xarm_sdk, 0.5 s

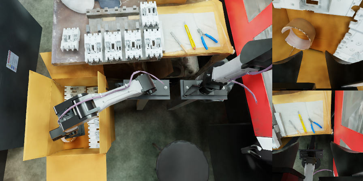R 274 -187 306, 46 0 -89, 0 -100 0, 87. L -226 552 -252, -4 23 -97, 17 -96 -23, 60. Camera -187 218 795, 22 -3 -98, -1 -100 3
right.set_servo_cartesian([273.7, -186.7, 306.3, 179.8, -27.3, 0.1])
right.set_gripper_position(850)
left.set_servo_cartesian([-225.6, 551.6, -252.0, -166.7, -0.3, 10.2])
left.set_gripper_position(581)

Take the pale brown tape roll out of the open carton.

right.set_servo_cartesian([273.8, -186.7, 306.4, 179.8, -27.3, 0.1])
left.set_servo_cartesian([-228.0, 552.8, -251.9, -166.5, 0.3, 10.0])
left.set_gripper_position(586)
